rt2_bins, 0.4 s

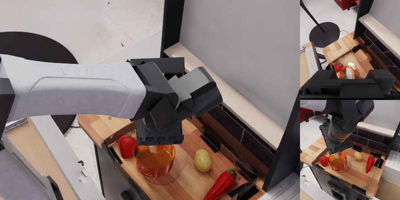R 264 15 78, 35 53 -77, 83 -56 -1, 28. Camera -57 -381 784, 40 52 -76, 79 -61 0

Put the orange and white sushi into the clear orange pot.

0 128 128 128 128 128 128 255
